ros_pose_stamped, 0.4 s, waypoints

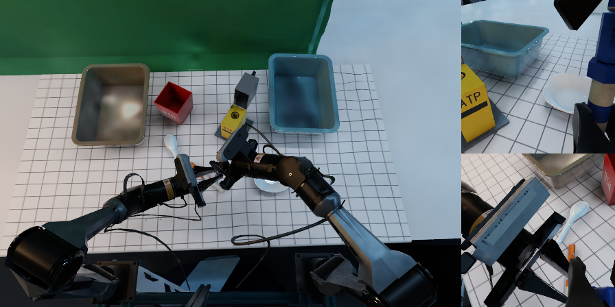R 283 -14 226, 32 72 -62, 82 -54 -19, 27. L 267 -9 149, 34 -91 -22, -94 -34 -2, 15. Camera 73 -32 878, 33 -2 -94, -3 -100 1
right_pose: {position: {x: 0.2830, y: -0.0144, z: 0.2261}, orientation: {x: -0.809, y: -0.392, z: -0.336, w: 0.280}}
right_gripper: {position: 0.0267}
left_pose: {position: {x: 0.2673, y: -0.0086, z: 0.1485}, orientation: {x: 0.637, y: -0.454, z: 0.516, w: 0.351}}
left_gripper: {position: 0.0153}

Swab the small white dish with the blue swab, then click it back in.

right_pose: {position: {x: 0.2826, y: -0.0177, z: 0.2299}, orientation: {x: -0.808, y: -0.389, z: -0.344, w: 0.279}}
right_gripper: {position: 0.0281}
left_pose: {position: {x: 0.2747, y: 0.0017, z: 0.1392}, orientation: {x: 0.659, y: -0.444, z: 0.506, w: 0.336}}
left_gripper: {position: 0.0000}
